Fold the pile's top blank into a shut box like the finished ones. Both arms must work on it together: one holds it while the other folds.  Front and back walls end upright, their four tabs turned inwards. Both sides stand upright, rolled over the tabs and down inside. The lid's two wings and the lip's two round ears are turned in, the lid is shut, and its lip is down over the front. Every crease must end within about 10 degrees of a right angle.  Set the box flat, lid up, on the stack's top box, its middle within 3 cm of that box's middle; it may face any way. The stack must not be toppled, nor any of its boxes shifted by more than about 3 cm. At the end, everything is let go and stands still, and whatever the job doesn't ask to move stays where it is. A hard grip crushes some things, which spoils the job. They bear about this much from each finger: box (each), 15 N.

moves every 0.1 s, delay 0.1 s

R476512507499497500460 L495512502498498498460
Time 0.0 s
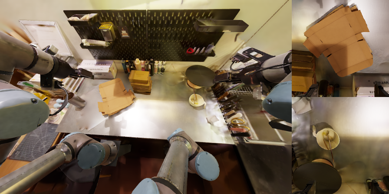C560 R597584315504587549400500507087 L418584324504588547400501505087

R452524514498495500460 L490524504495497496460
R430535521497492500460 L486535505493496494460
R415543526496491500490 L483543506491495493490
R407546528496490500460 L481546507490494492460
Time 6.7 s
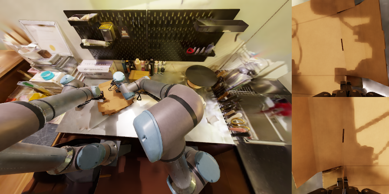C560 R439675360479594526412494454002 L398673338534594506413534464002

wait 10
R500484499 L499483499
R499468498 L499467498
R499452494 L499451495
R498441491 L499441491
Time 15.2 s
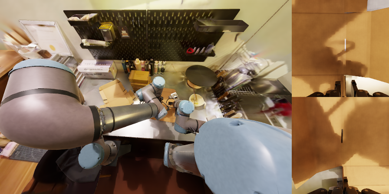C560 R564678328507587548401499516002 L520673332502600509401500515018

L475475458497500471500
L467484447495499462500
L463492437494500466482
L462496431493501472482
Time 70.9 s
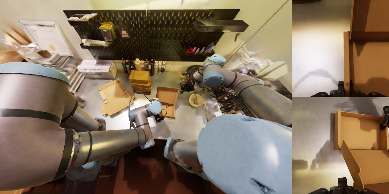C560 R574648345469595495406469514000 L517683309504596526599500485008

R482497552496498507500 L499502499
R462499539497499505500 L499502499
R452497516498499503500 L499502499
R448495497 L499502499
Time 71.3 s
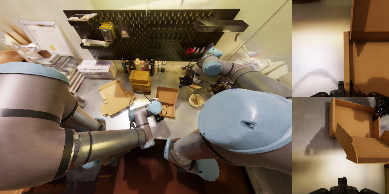C560 R568647355464593492407466514000 L517683309504596526599500485008

R456492481 L499502499
R466490470 L499502499
R476495465 L499502499
R483502463 L499502499
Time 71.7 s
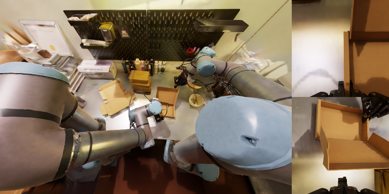C560 R559645349464593492407465514000 L517683309504596526599500485008

R489507469 L499502499
R493510476 L499502499
R495509484 L499502499
R497507491 L499502499
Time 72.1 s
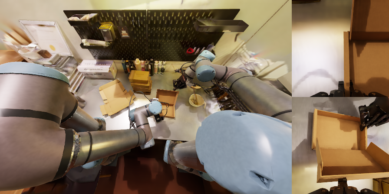C560 R557647343464593492407465514000 L517683309504596526599500485008

R499504495 L499502499
R499503497 L499502499
R502497510 L499502499
R504491522 L499502499
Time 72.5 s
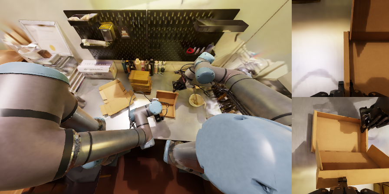C560 R557647342464593492407465514000 L517683309504596526599500485008

R505497533 L499502499
R506505540 L499502499
R503519530 L499502499
R502531518 L499502499
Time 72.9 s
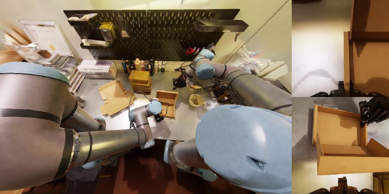C560 R558647350464593492407465514000 L517683309504596526599500485008

R500533507 L499502499
R499532500 L499502499
R498524497 L499502499
R498516497 L499502499
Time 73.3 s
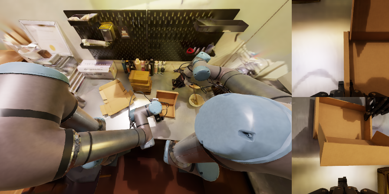C560 R558654351464593492407465514000 L517683309504596526599500485008

R496503484 L499502499
R494493471 L499502499
R492486458 L499502499
R492480450 L499502499
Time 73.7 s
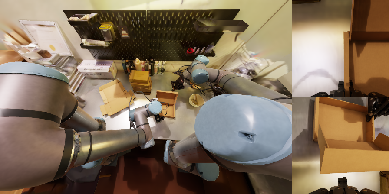C560 R557655346464593492407465514000 L517683309504596526599500485008

R492482447501501500500 L499502499
R492485447503502499500 L499502499
R493489452504502499500 L499502499
R494493457505502499500 L499502499
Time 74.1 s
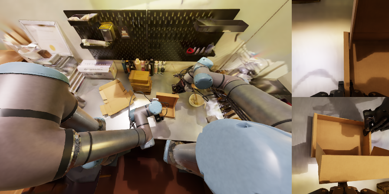C560 R555651333464593494407465514000 L517683309504596526599500485008

R495496467505502499500 L499502499
R496498474504502499500 L499502499
R498499483503501500500 L499502499
R499499490 L499502499
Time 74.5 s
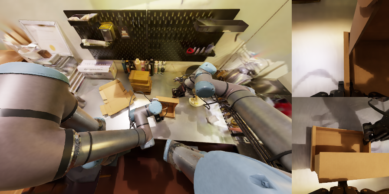C560 R554651327465594497407466514000 L517683309504596526599500485008

R500499495 L499502499
R500498498 L499502499
R518498504501500502500 L499502499
R535498509501500504500 L499502499
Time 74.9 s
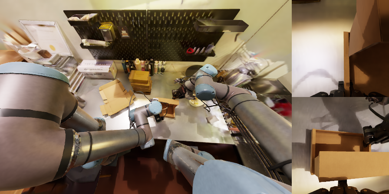C560 R555651325464593498407465514000 L517683309504596526599500485008

R553500509501500508500 L499502499
R565502509502500511500 L499502499
R573508498503500516500 L499502499
R577513487503500520500 L499502499
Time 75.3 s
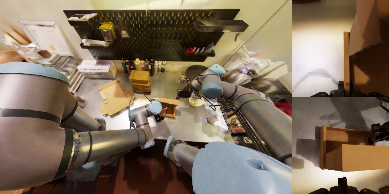C560 R569651327456590499411457513000 L517683309504596526599500485008

R569514482503500520500 L499502499
R560513480503500519500 L499502499
R542509485503501514500 L499502499
R526505490502501509500 L499502499
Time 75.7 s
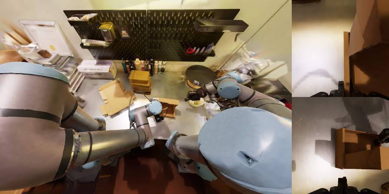C560 R583654323444583501418444512000 L517683309504596526599500485008

R515502495501501505500 L499502499
R507501498 L499502499
R504500499 L499502499
R502500500 L499502499
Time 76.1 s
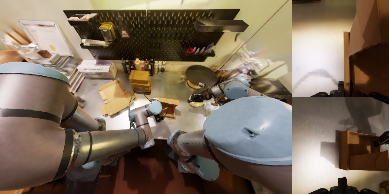C560 R586655321441580502420441513000 L517683309504596526599500485008

L499502499
L499502499
L499502499
L499502499
L499502499
L499502499
L499502499
L499494499
L499485499
L499471500
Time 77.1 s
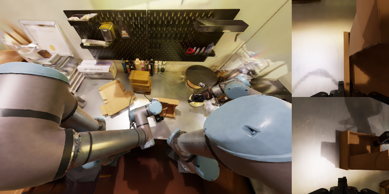C560 R587655322440580502421441513000 L516682309503597526599501485008

L501459501
L501446501
L500437501
L497431504
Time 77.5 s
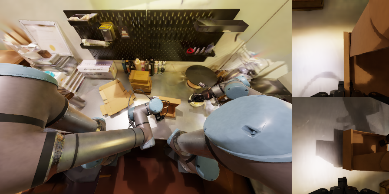C560 R587655322441580502420441513000 L516672309503597526599501485008

L495428507
L486427518
L479427529
L467432544
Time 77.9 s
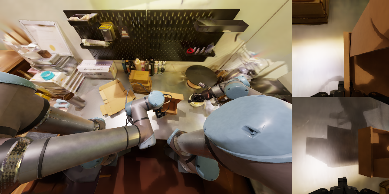C560 R587655322441580502420441513000 L514655312503597526599501485008

L458437556
L451443565
L446448571
L443453575
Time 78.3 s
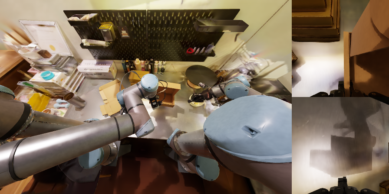C560 R587655322441580502420441513000 L504641326503597526599501485008

L441456577
L440463579
L439469581
L438478583
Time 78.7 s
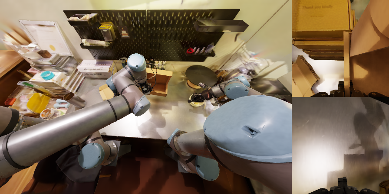C560 R587655322441580502420441513000 L490631344504597526599500485008

L437486584
L438494581
L441500579
L446504572
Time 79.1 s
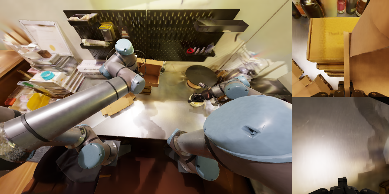C560 R587655322441580502420441513000 L475627364503597526599501485008

L451507565
L458513557
L463517550
L473525537
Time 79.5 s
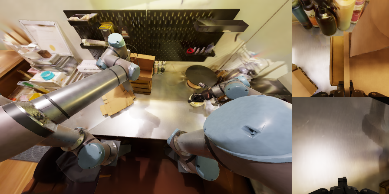C560 R587655322441580502420441513000 L463630380503597526599501485008

L482530525500499501492
L490530514
L496528507500499502492
L497524503
